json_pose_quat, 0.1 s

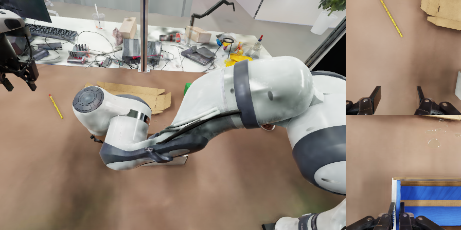R 367 114 93, 25 -3 -97, 0 -100 4, 11. L 455 390 299, 0 0 -100, 7 -100 0, 59. Camera 3 2 717, 63 -16 -76, -9 -99 13
{"right": {"position": [0.367, 0.114, 0.093], "rotation": [0.018, 0.992, 0.004, 0.125], "gripper": 0.011}, "left": {"position": [0.455, 0.390, 0.299], "rotation": [0.001, -0.999, -0.033, -0.002], "gripper": 0.059}}

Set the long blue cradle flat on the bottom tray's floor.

{"right": {"position": [0.366, 0.116, 0.096], "rotation": [0.016, 0.992, 0.004, 0.125]}, "left": {"position": [0.455, 0.390, 0.300], "gripper": 0.060}}
